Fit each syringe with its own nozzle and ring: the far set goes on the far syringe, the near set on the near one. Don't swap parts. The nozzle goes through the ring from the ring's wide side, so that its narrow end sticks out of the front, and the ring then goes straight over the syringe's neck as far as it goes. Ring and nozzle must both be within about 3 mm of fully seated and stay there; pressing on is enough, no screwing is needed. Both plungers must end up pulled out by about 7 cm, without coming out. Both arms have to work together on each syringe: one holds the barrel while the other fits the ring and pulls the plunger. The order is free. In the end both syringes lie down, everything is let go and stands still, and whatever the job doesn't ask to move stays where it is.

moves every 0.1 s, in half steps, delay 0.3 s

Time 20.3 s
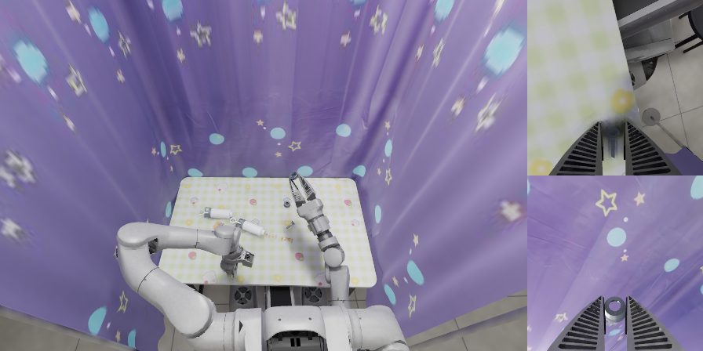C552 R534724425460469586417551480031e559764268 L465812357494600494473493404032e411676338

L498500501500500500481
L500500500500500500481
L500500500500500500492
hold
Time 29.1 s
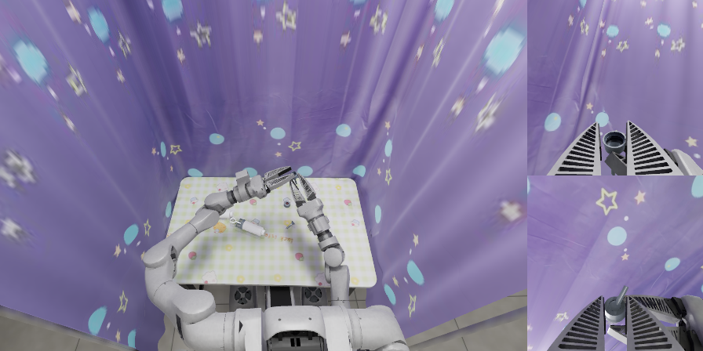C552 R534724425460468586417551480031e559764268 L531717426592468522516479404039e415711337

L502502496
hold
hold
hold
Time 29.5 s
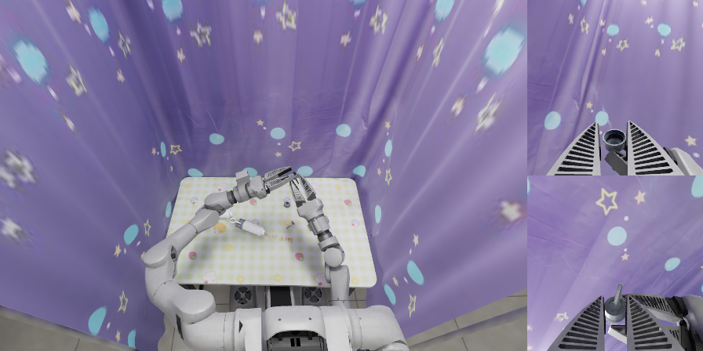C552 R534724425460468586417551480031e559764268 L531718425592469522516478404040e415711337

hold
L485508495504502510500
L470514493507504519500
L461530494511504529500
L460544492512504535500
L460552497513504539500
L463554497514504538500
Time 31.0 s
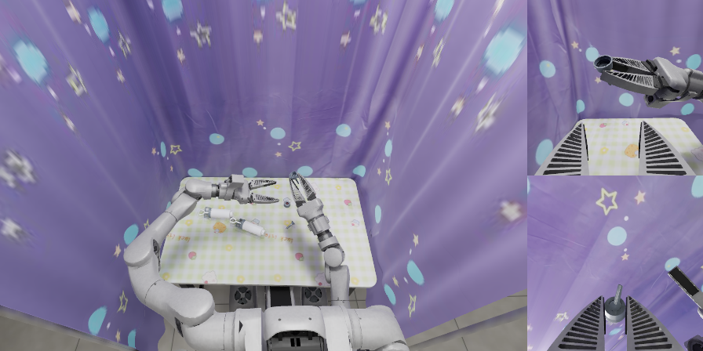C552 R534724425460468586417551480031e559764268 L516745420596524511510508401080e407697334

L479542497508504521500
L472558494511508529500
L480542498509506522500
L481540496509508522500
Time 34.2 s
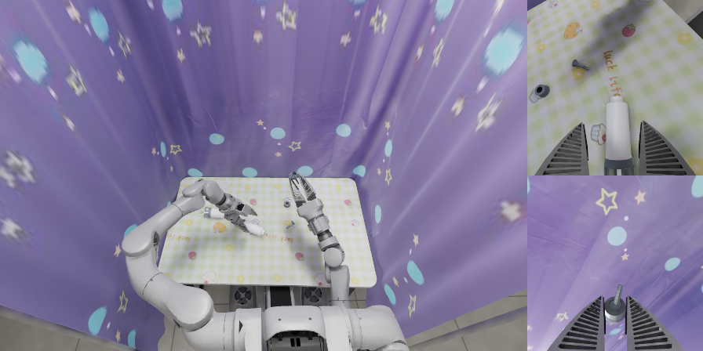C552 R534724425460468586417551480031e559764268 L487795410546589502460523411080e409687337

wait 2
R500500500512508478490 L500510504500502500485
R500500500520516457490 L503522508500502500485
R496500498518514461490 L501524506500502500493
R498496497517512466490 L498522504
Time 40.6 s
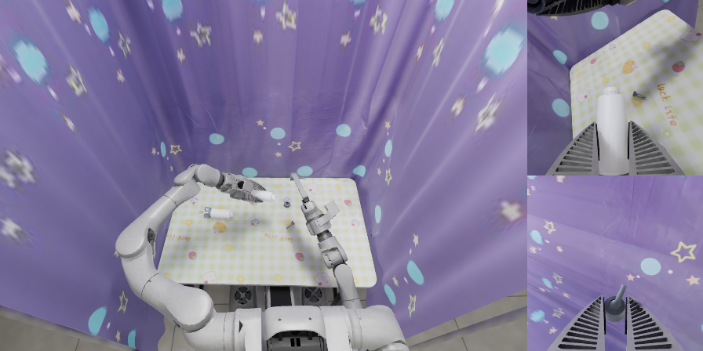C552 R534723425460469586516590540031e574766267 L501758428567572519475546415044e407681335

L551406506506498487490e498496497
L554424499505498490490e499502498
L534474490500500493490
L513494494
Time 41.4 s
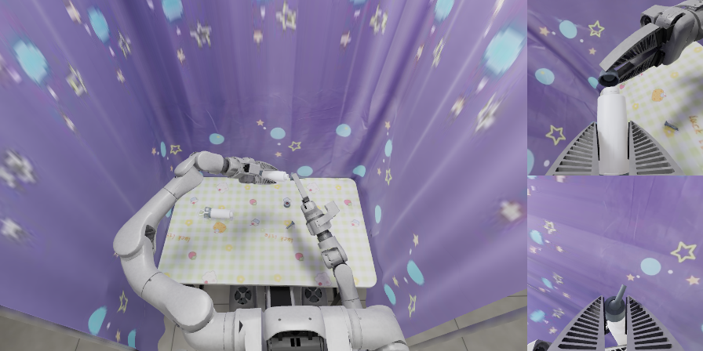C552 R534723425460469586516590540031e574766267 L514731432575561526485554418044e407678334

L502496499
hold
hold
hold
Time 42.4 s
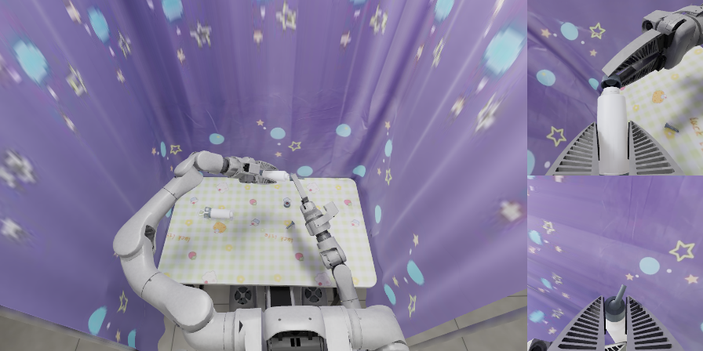C552 R533724425461469587515591539031e574766267 L515730431576560526485554417044e407678334

R492498503
R494496501
R493494500
R494492499
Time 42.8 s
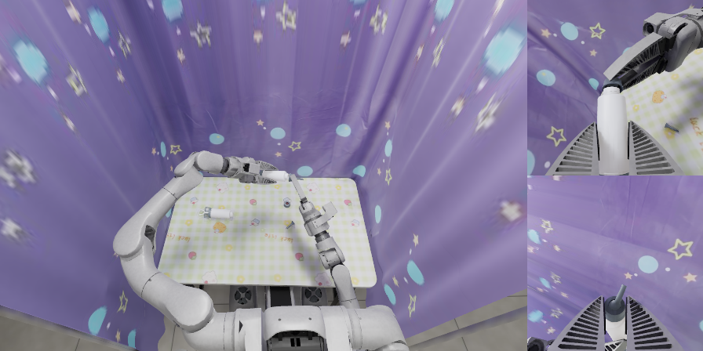C552 R532725426461469587515591539031e573766267 L515730431576560526485554417044e407678334

R496492498
R494490499
R493492497
R494494499
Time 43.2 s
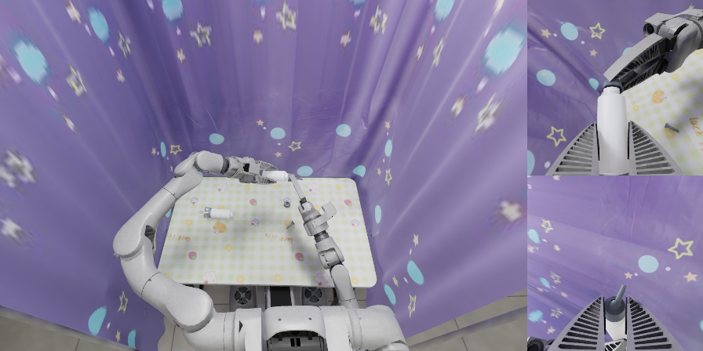C552 R532725426461469587515591539031e573766267 L515730431576560526485554417044e407678334

R493496500
R493498500502500499490
R491498501504502495490
R489498502508504486490
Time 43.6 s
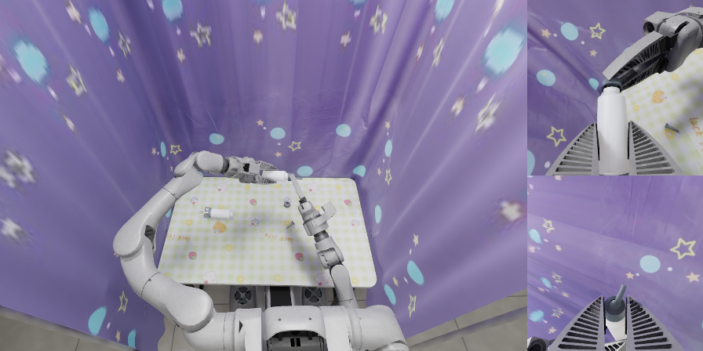C552 R531724425461469587515591540031e572766267 L515730431576560526485554417044e407678334

R488498500510506482490
R488498500510506482490
R487500501507504481490
R489500502504502488490
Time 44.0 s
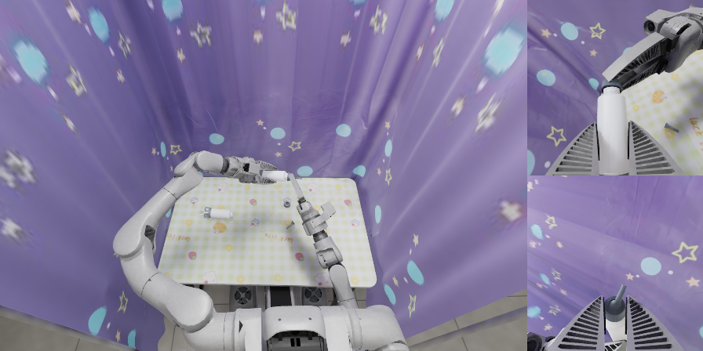C552 R531724426462468587523588542031e572766267 L514730431576560526485554417044e407678334

R491502501505502492490
R491502501505502492490
R489502502504502491490
R488502503501502494490
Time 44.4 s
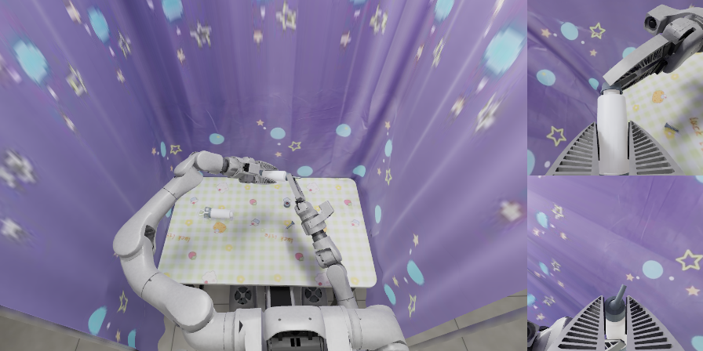C552 R529724426461468586533583545031e574766268 L514730431576560526485554417044e407678334

R489502502501500497490
R490502504
R492502503
R491502501
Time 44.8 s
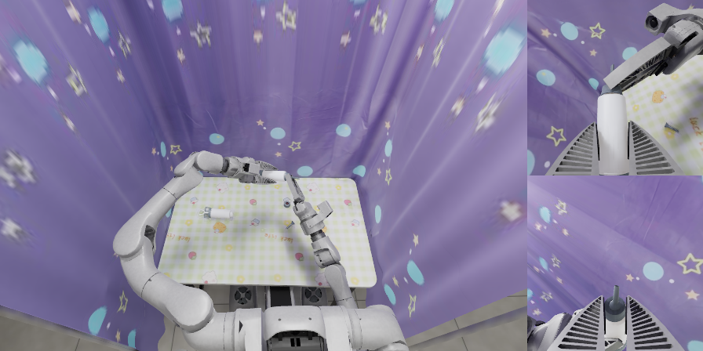C552 R528724426461468587538580546031e574766268 L514730431576560526485554417044e407678334

R493502500
R493502500
R493502500
R493502500
R493502500
R493502500
R493502500
R494500499
R493500497
R493500497
R494502499
R494502499502500499509
R493500497
R494500499
R494500499
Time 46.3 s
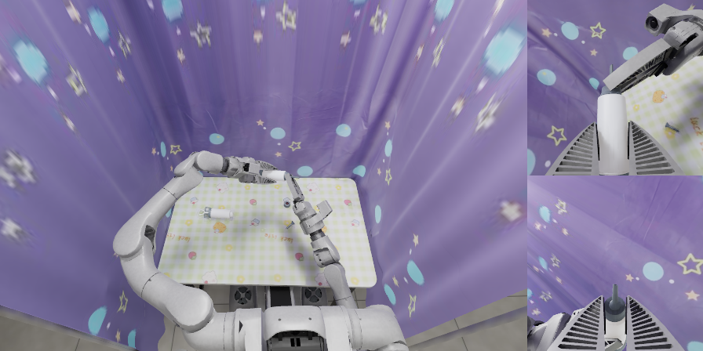C552 R528724427461468586539580547031e573766269 L514730432576560526485554417044e407678334

R494500499
R494500499
R494500499
R496500498
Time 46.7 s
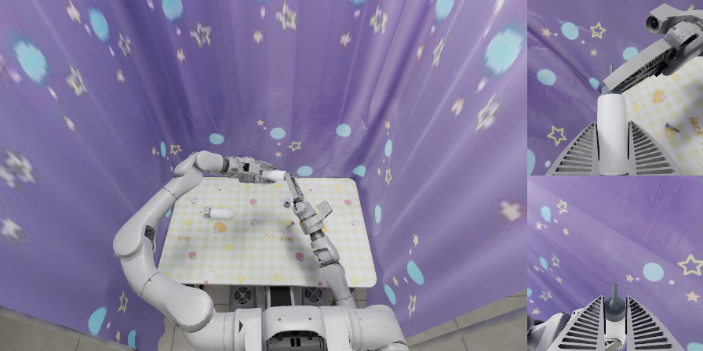C552 R528724427461468586539579547031e573766269 L514730432576560526485554417044e407678334

R496500498
R496500498498498501525
R496500498498498501525
R499498498500500500516
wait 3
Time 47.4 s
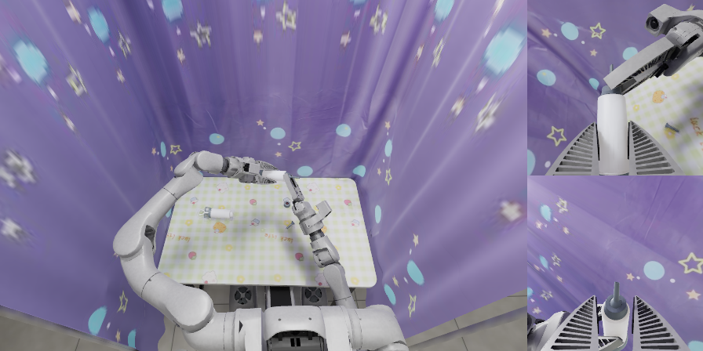C552 R527724426461468586539579547053e573766269 L514730431576560526485554417044e407678334

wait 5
L488486522499496498490
L476472541500492496490
L479440560499480487490
L488418567498472478490
L509420560497466476490
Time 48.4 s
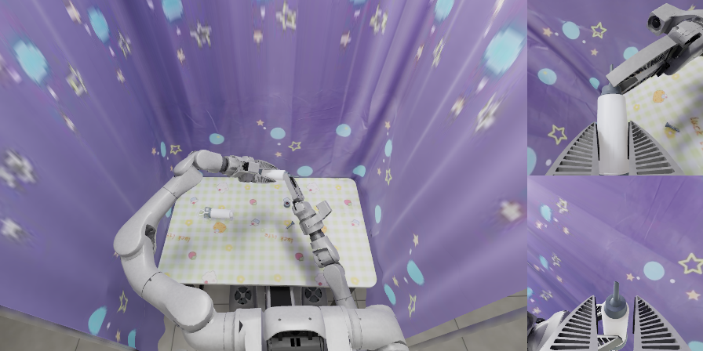C552 R527724426461468586539579547055e573766268 L513729434576559527487554417044e407678334

L530434547496466479490
L553458524498470485490
L562476513498472489490e506516510
L561488504497478492490e512520516
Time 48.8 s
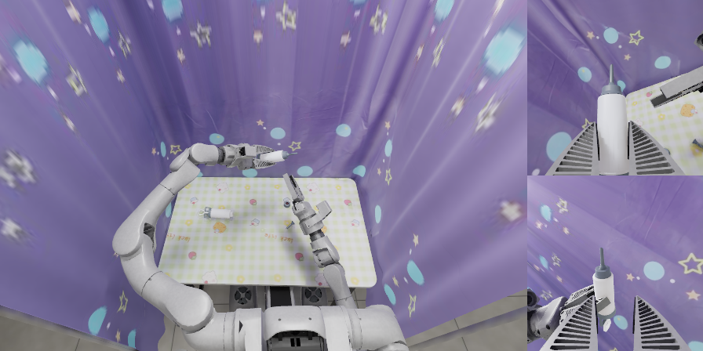C552 R527724426461468586539579547055e573766268 L514714445578548540511553416044e407677334

L565512495496480493490
L571512489497480495490
L563510484498482497490
L555510482498484497490
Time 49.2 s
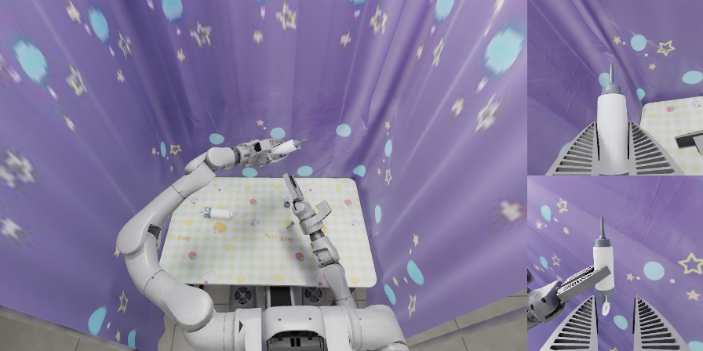C552 R527724426461468586539579547055e573766268 L525707448573542554531551420044e409678336

L548510482499486498490
L542512481497490499490
L534508486497492499490
L519506493e518520514
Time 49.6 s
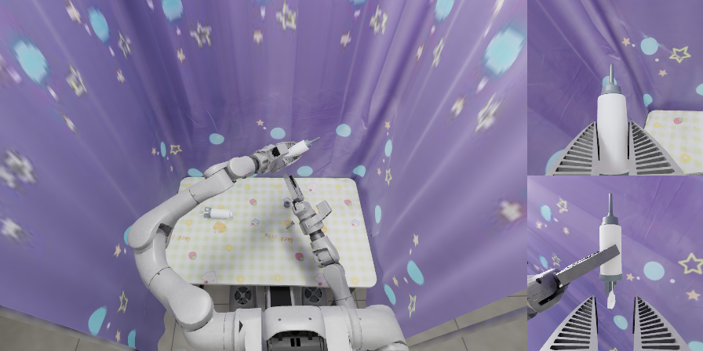C552 R527724426461468586539579547055e573766268 L537707446567540563543549424044e414681341

L514508492500496500490e514520510
L511514491500494500490
L511510488
L509506492498496501490
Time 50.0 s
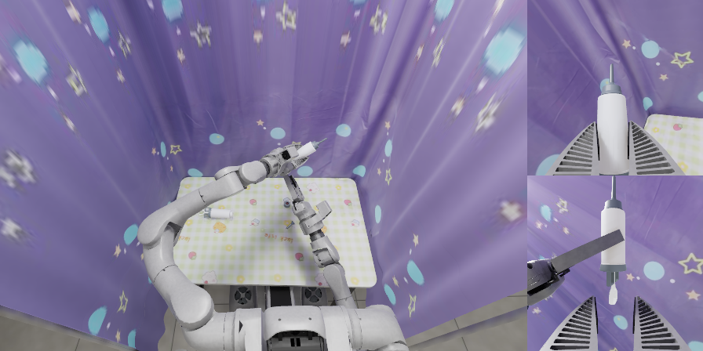C552 R527724426461468586539579547055e573766268 L543707443564540566547548426044e418683344

L506506494
L507506493500496500490
L507506493
L507508493
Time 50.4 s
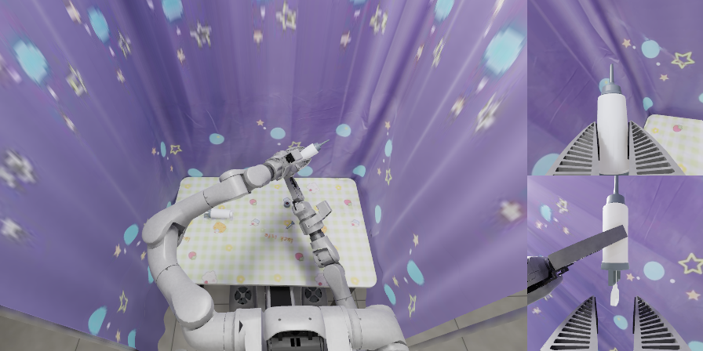C552 R527724426461468586539579547055e573766268 L545708441562540567549548427044e420686346

L502506496
L499504498
L497504502
L497504502
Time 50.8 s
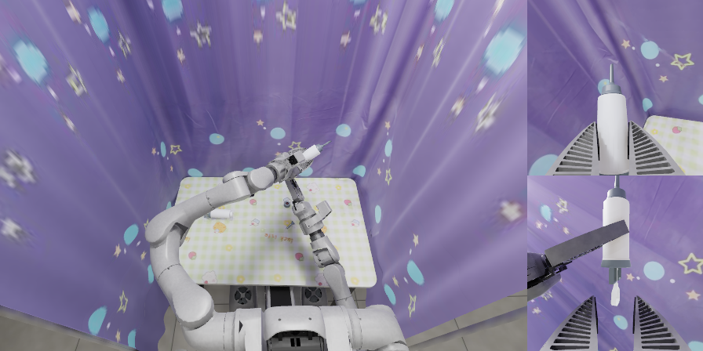C552 R527724426461468586539579547055e573766268 L547709440562539568550548428044e421687347

L497504502
L497504502
L497504502
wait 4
R497498511498500501495
R493496523498500501495
R492492521501498502494
R489490521501498502494
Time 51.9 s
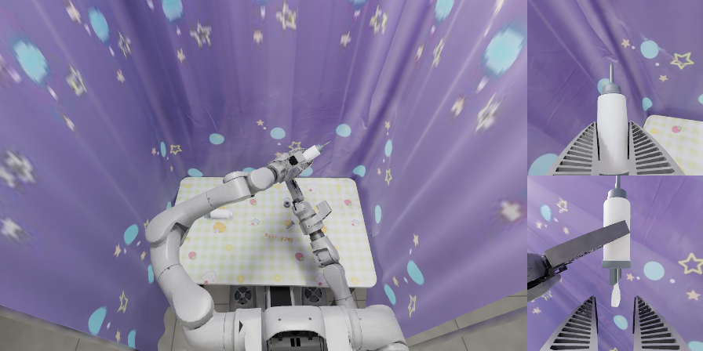C552 R527724426461468586539579547054e573766269 L547709440561539568550548428044e421687347

R486488523501498502494
R485488526498500501494
R488488526498500501494
R488488519500498500494
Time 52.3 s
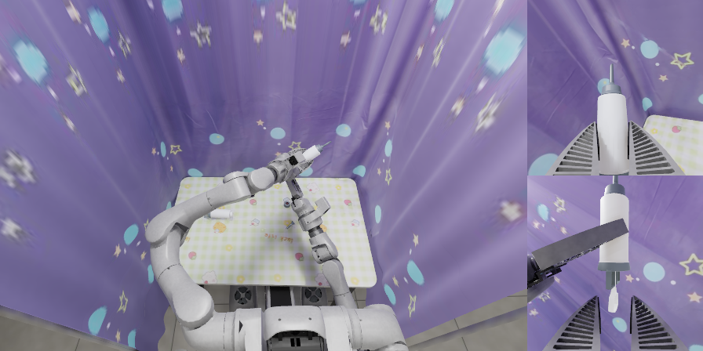C552 R526723430461468586539579547045e572767273 L547709440561539568550548428044e421687347

R489492516500498500494
R493496511501500502494
R494496506
R498496504500500500494
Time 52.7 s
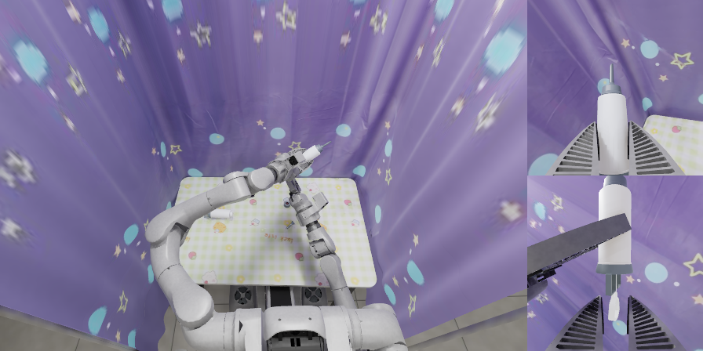C552 R524721435461469587539580546035e571767277 L547709440561539568550548428044e421687347

R498494501500500500495
R498496501500498500494
R498498501500498500494
R500498500500500500494
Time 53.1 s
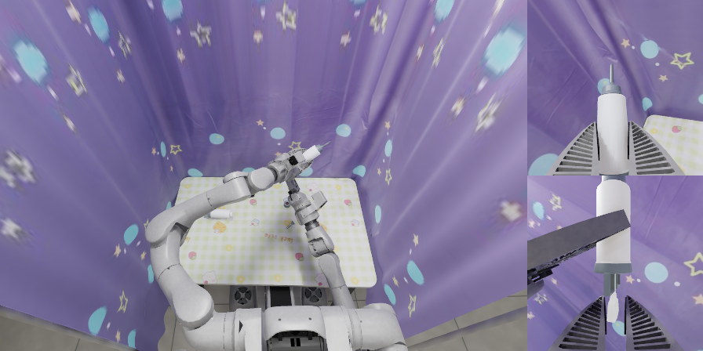C552 R524721436461469587539580546027e570767278 L547709440561539568550548428044e421687347

R503498501500500500494
R503498501500500500494
R501500502500500500494
R501500502500500500495
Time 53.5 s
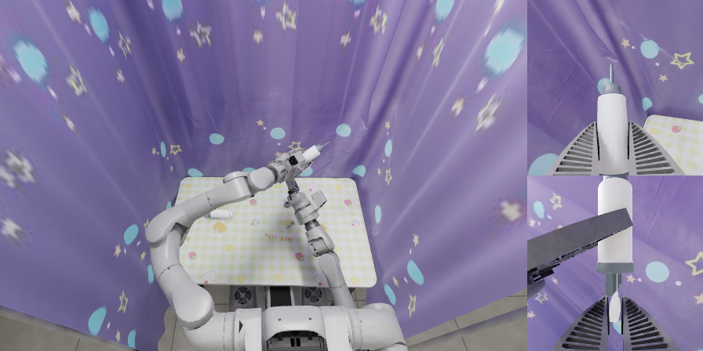C552 R523721436461469587538580546018e570767279 L547709440561539568550548428044e421687347

R503500501500500500495
R494504499500500500507
R488508496
R480514494
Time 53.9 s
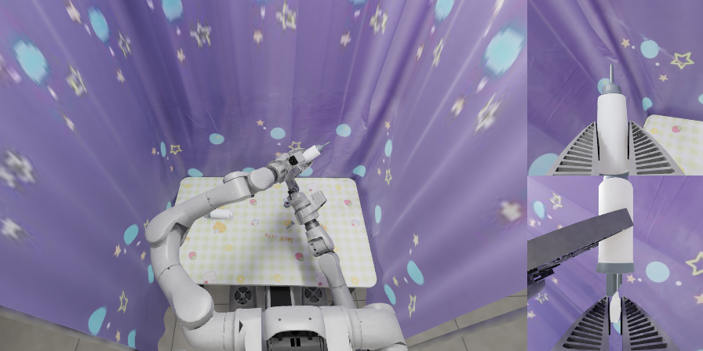C552 R523721436461469586538580546017e570767279 L547709440561539568550548428044e421687347

R473518491
R479514492
R480514494
R477516493
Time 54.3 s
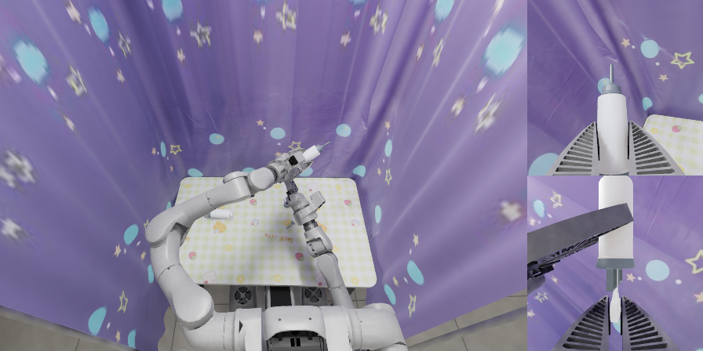C552 R521722435461469587539580546017e569767278 L547709440561540568550548428044e421687347

R479516492
R479514492
R479514492
R480512491
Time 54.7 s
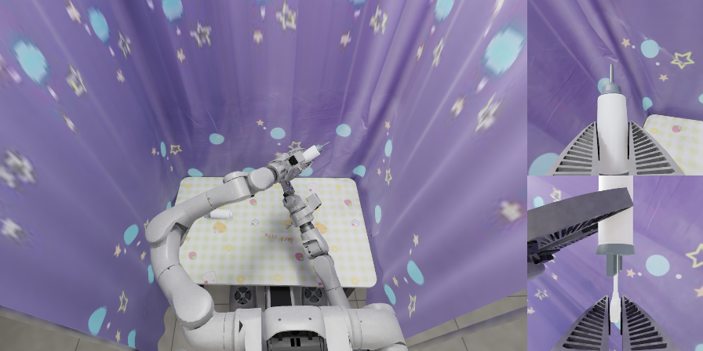C552 R518724435461469587539580546017e568767277 L547709440561540568550548428044e421687347

R481512493
R487508494
R487508494
R484510493
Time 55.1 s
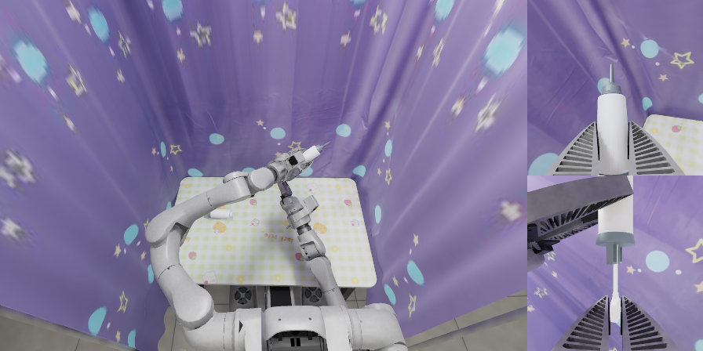C552 R516726434461469587539580546017e567766276 L547709440561540568550548428044e421687347

R484510493
R484510493
R487508494
R487508494
